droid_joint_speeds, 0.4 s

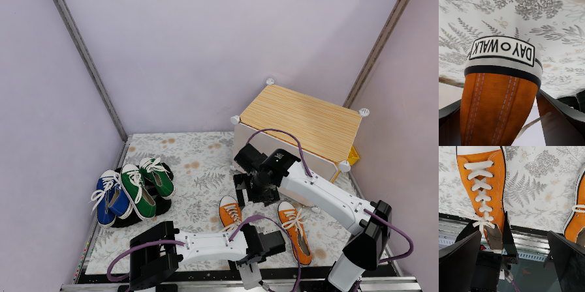R joints 45 99 98 -74 4 36, 235 -54 203, 23 12 -97, 16 -98 -9, 82. L joints -77 105 73 -55 -17 89, 160 -7 85, 31 1 -95, -25 97 -7, 66. Camera -110 64 894, 66 -1 -75, -2 -100 0

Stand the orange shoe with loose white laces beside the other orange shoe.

[0.02, 0.03, 0.05, -0.03, -0.03, 0.02, 0.04, 0.00, 0.01, 0.02, 0.01, 0.01, 0.06, 0.70]
